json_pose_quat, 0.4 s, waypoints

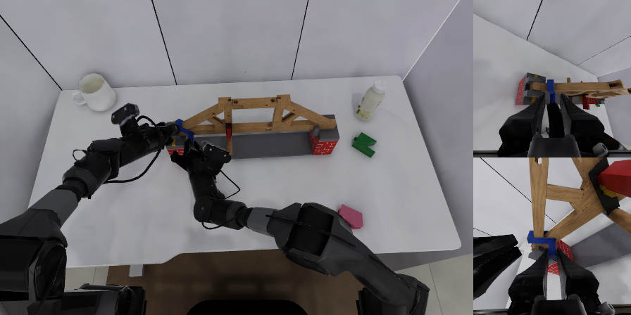R 385 163 119, 91 32 -25, 5 -70 -72, 13. L 395 207 176, 67 -41 -62, 4 -81 59, 26. Camera -5 23 834, 44 2 -90, 1 -100 -2
{"right": {"position": [0.385, 0.163, 0.119], "rotation": [0.338, -0.768, 0.193, -0.509], "gripper": 0.013}, "left": {"position": [0.395, 0.207, 0.176], "rotation": [0.280, 0.889, 0.131, 0.337], "gripper": 0.026}}

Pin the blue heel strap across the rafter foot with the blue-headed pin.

{"right": {"position": [0.386, 0.161, 0.120], "rotation": [0.338, -0.766, 0.194, -0.511], "gripper": 0.026}, "left": {"position": [0.390, 0.209, 0.198], "rotation": [0.282, 0.889, 0.110, 0.343], "gripper": 0.060}}
